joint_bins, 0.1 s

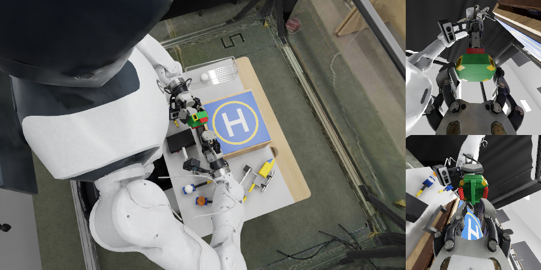R joints -42 -42 -12 -81 -97 29 -60, 227 -33 225, -8 99 13, 52 -7 85, 26. L joints 76 -41 -24 -94 -131 38 -32, 219 35 235, 19 -98 4, 85 15 -51, 83. Camera 145 -257 1072, 8 25 -96, 95 -32 0

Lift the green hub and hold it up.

128 127 128 127 127 128 131 53 128 128 128 128 128 128 128 88
